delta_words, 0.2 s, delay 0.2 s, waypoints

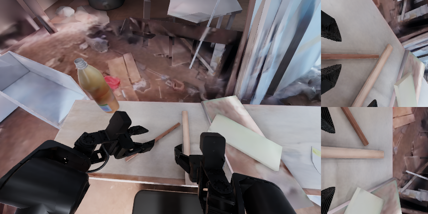R 105 489 145, 4 71 71, 100 1 -6, 95. L -71 491 181, 58 70 41, 58 0 -82, 46. Camera 560, -5 83 55, 100 6 0

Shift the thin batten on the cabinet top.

R right 1 tipaway 0 L right 5 down 4 tipaway 0
